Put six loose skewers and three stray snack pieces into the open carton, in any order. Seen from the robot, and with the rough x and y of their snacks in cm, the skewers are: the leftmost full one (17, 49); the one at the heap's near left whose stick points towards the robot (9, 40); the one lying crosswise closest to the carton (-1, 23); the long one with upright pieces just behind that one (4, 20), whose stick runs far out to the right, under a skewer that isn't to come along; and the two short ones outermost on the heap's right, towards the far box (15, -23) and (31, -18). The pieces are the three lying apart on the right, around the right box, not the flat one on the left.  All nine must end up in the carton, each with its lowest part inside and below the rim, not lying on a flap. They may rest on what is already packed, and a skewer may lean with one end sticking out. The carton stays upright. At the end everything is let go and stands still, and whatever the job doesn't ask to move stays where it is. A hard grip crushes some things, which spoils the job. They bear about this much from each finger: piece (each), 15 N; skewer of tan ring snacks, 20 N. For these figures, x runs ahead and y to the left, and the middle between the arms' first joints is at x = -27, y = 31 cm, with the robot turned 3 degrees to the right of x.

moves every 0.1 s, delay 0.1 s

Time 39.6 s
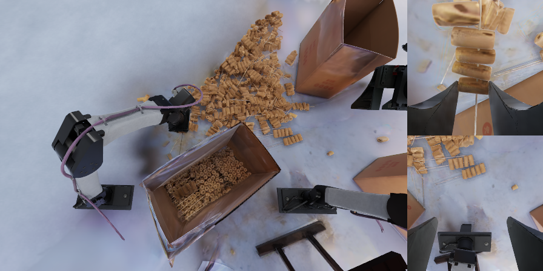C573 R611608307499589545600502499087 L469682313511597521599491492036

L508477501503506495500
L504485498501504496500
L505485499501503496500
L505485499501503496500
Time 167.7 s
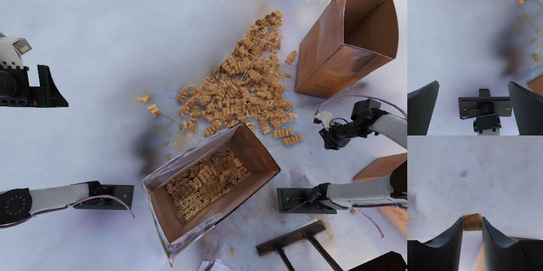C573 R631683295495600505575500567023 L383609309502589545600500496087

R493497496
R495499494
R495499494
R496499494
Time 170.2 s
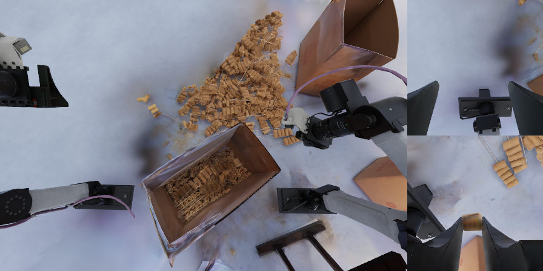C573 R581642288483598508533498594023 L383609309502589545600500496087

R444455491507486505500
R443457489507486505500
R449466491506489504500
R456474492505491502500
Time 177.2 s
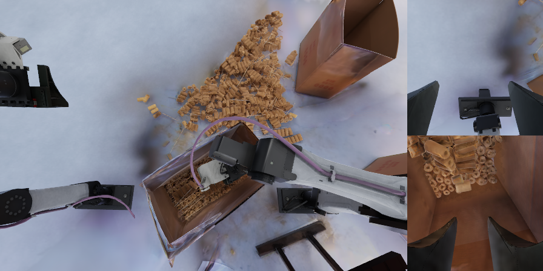C573 R520643270476597505463486592038 L383609309502589545600500496087

R529427501498517517500
R535443501497517515500
R537457502497515512500
R537468502496514510500
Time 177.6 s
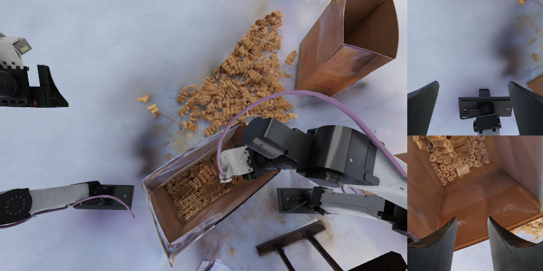C573 R530624271465593509480483597038 L383609309502589545600500496087

R526477501497510507500
R528483500497510506500
R534488501497510505500
R543490502496513505500
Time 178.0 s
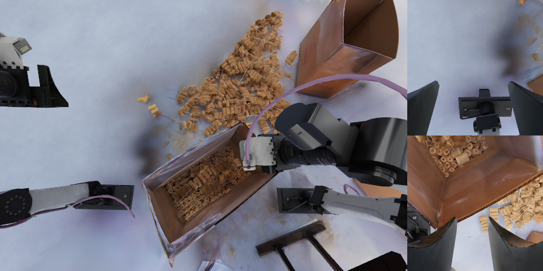C573 R540618273462592512493484599038 L383609309502589545600500496087

R533492499497509504500
R532497498497508504500
R535502498496509503500
R543503499496511502500
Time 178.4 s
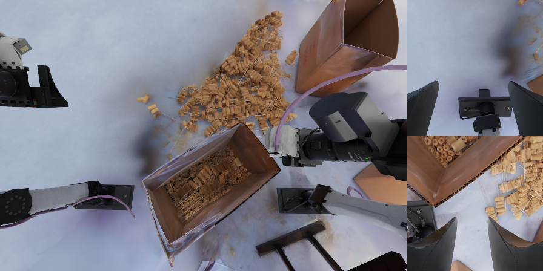C573 R552617275461591515507486599038 L383609309502589545600500496087

R531500497498507503500
R530502496499506503500
R534506495498508502500
R541508496497510502500
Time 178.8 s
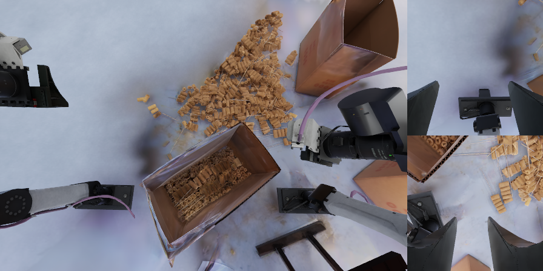C573 R565618276462591519520488597038 L383609309502589545600500496087

R529505496498506502500
R527507495499506502500
R530510494499508502500
R538512492499511501500
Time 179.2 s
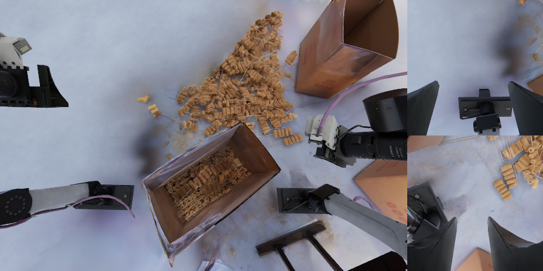C573 R577621276465591522533490594038 L383609309502589545600500496087

R526507493500506502500
R524509493500506501500
R528512492500508501500
R535515490499511501500
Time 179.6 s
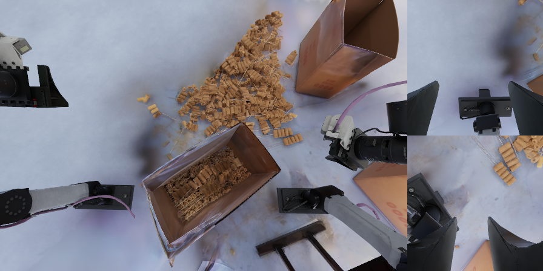C573 R588625275469591526546491588038 L383609309502589545600500496087

R522509492500505501500
R520510493501505501500
R524513491501508501500
R530516489501511501500
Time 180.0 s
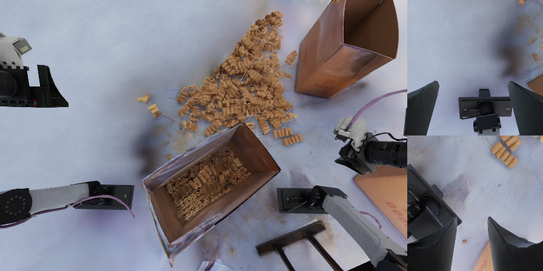C573 R599629273474592529559491580038 L383609309502589545600500496087

R530517488502510500507
R530517488502510500507
R530516489503509500500
R530516489503509499500
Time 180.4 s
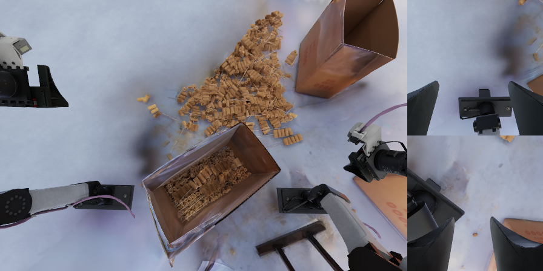C573 R612636269481593532574492567044 L383609309502589545600500496087

R531516488504509499500
R531517487504509498500
R520510493505504499500
R519511492504504499500
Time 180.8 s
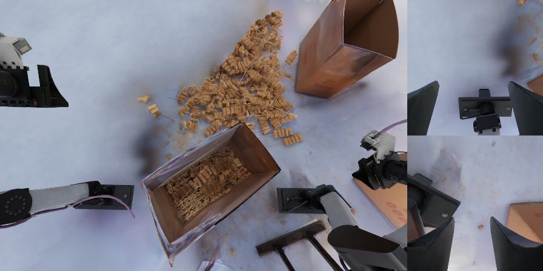C573 R623641263489593536583489554044 L383609309502589545600500496087

R524513489505507499500
R529517485505510499500
R520512490504506500500
R519512489504505500500
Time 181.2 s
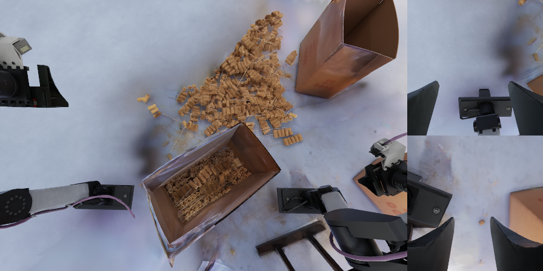C573 R631646258494592538589487543044 L383609309502589545600500496087

R523514485505508499500
R528517480506510498500
R519512487505507499500
R518512487506506499500
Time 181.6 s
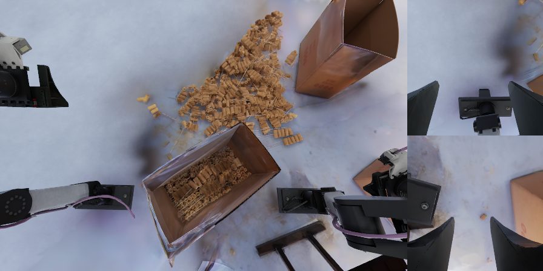C573 R640652251499591540594487532044 L383609309502589545600500496087

R521514483506508498500
R525518478506510498500
R517513485506507499500
R516514485506507499500
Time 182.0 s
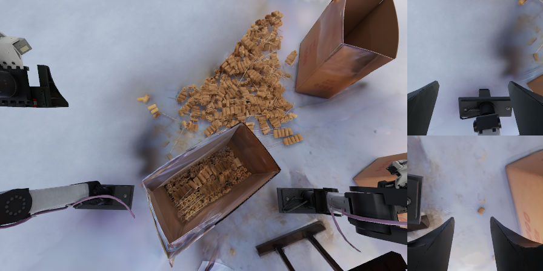C573 R648657244506590543597484520044 L383609309502589545600500496087

R519516482507509497500
R522520477507511498500
R514515485507508499500
R514516486507508498500
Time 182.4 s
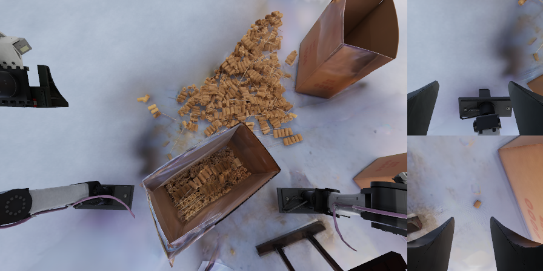C573 R654663236512589545598482508044 L383609309502589545600500496087

R517519484507509497500
R519524479508512497500
R512518487507509499500
R511520490507509498500
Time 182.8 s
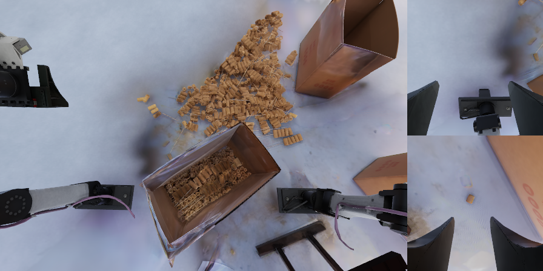C573 R661671229520587546598479497044 L383609309502589545600500496087

R513522491507510497500
R510526490508511499500
R506522493509510501500
R504518497507508500500
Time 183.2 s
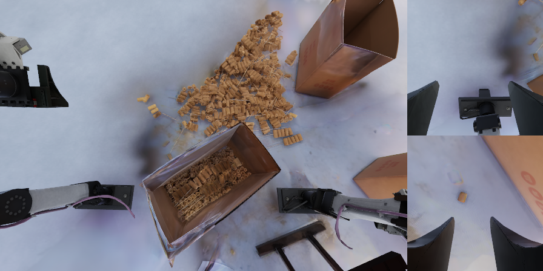C573 R665679224527584546596476488044 L383609309502589545600500496087

R502515501506506500500
R499513503506504501500
R499511503505504501500
R500510502505503500500
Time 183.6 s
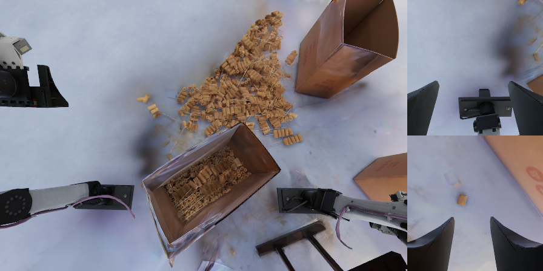C573 R667684223529583547596476484044 L383609309502589545600500496087

R499509502504503500500
R499509502504503500500
R499508501504503500500
R499506501504503500500
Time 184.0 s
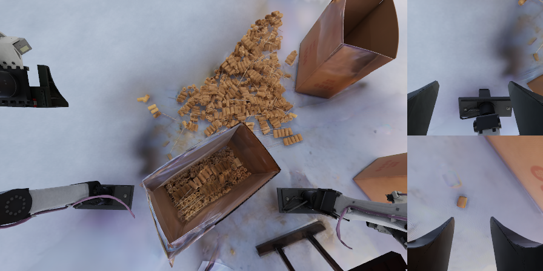C573 R667687223530583547595475483044 L383609309502589545600500496087

R499504502504502500500
R499501502504502500500
R499500502504502500500
R500500502504502500500
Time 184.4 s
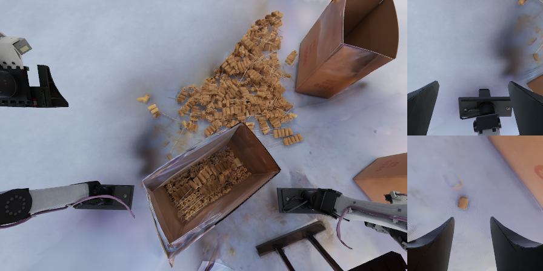C573 R667689223530583547595476482044 L383609309502589545600500496087

R500500502504502500500
R500500502503502500500
hold
hold
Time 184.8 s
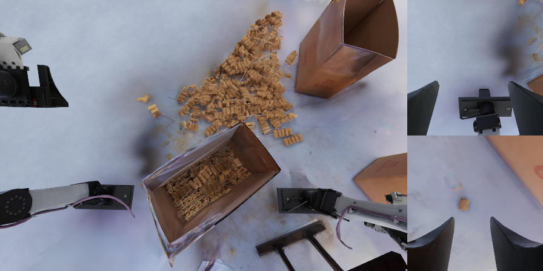C573 R667689224530582549595476480044 L383609309502589545600500496087

hold
hold
R500510498502500504500
R500521497504500508500
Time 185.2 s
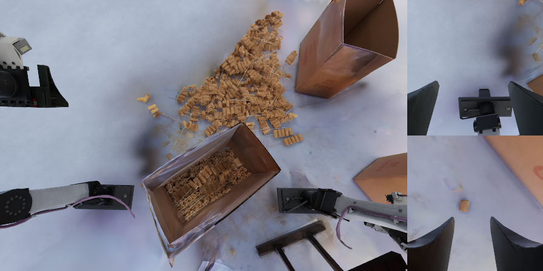C573 R666689224530581550595477479044 L383609309502589545600500496087

R503525496505500509500
R508521494503500506500
R511516493502499504500
R510514494502499503500
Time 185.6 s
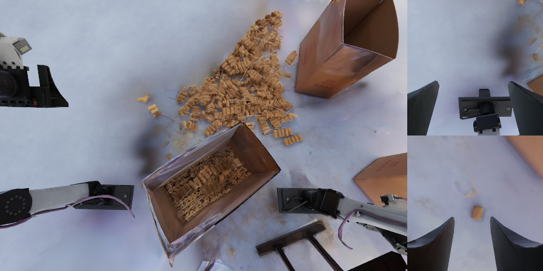C573 R664698225521581555597491477044 L383609309502589545600500496087

R511511494501499502500
R509509495
R509508495500499500500
R509507495500499500500
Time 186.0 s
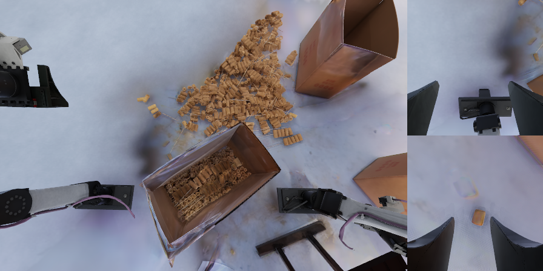C573 R665703224516580557597497477044 L383609309502589545600500496087

R510504495
R510504495500499499500
R510505495500499500500
R509505495
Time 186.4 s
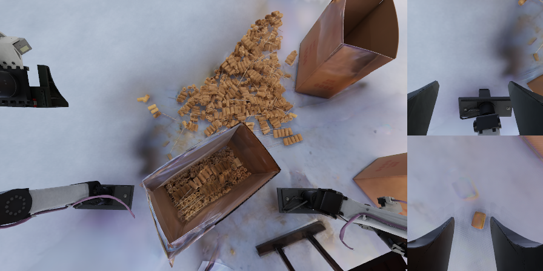C573 R665705224515580558597499477044 L383609309502589545600500496087

R507504496
R507503496499499500500
R508502496
R508501496
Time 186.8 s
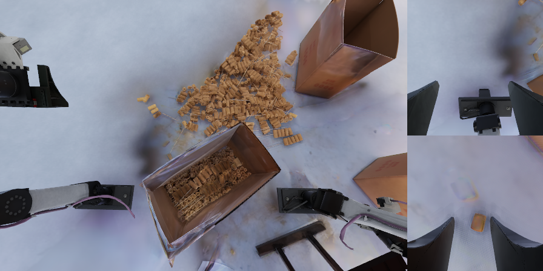C573 R665707224514579559597501476044 L383609309502589545600500496087

R506500496
R506500496
R506501496
R506501496
R504500497
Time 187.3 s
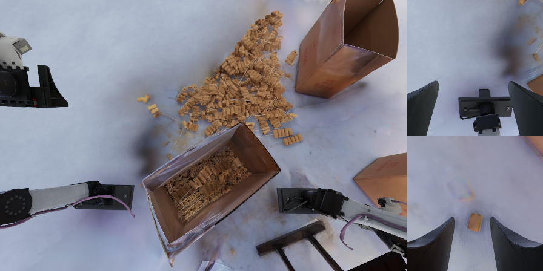C573 R666707224514579559597500476044 L383609309502589545600500496087

R502500498
hold
hold
hold
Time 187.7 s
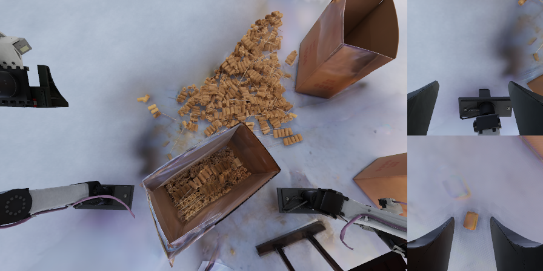C573 R667707223515580559597500476044 L383609309502589545600500496087

hold
R499500500500499500495
R499500500500499500495
R499500500500499500494
R499500501500500500494
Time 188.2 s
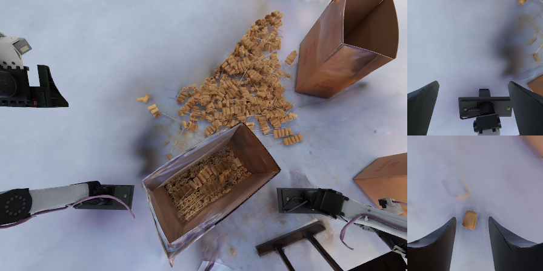C573 R667707223514580558597499477039 L383609309502589545600500496087

R499500501501500500494
R499500501501500500494
R499500501501500500494
R500500501500500500494
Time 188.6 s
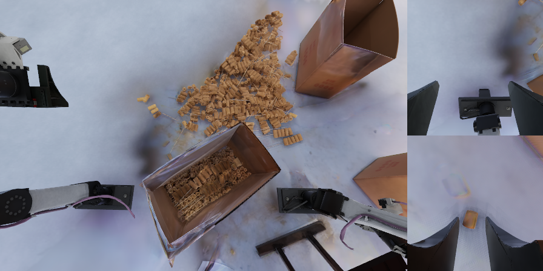C573 R667707223514580558597499477031 L383609309502589545600500496087

R500500502500500500494
R500500501501500500494
R500500501500500500494
R500500501500500500494
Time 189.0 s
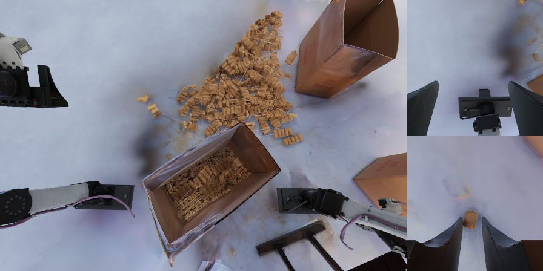C573 R667707223514580558597499477023 L383609309502589545600500496087

R500500501500500500494
R500500501500500500494
R500500501500500500494
R500500500500500500494
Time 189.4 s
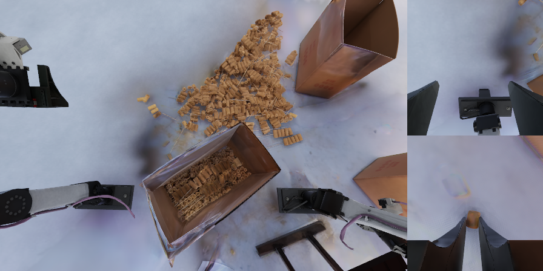C573 R667707223514580558597499477015 L383609309502589545600500496087

R499500501500500500494
R499500501500500500495
R499500501500500500507
R499496501
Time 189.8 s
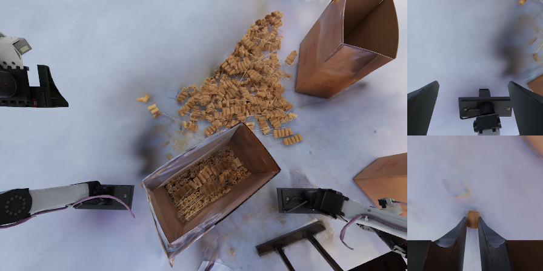C573 R667707223514580558597499477014 L383609309502589545600500496087

R499492501
R499483501
R501475500
R494466509498495497500
